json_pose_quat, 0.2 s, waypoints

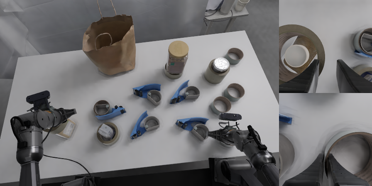R 140 -321 43, 24 -6 -97, -26 -97 0, 4. L 266 338 205, 38 7 -92, 19 -98 0, 22. Camera 15 14 871, 42 1 -91, -11 -99 -6
{"right": {"position": [0.140, -0.321, 0.043], "rotation": [0.015, 0.984, -0.131, 0.123], "gripper": 0.004}, "left": {"position": [0.266, 0.338, 0.205], "rotation": [0.018, -0.976, -0.093, -0.197], "gripper": 0.022}}

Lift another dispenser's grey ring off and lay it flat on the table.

{"right": {"position": [0.138, -0.321, 0.041], "rotation": [0.016, 0.984, -0.130, 0.120], "gripper": 0.000}, "left": {"position": [0.265, 0.347, 0.218], "rotation": [0.026, -0.968, -0.119, -0.219]}}
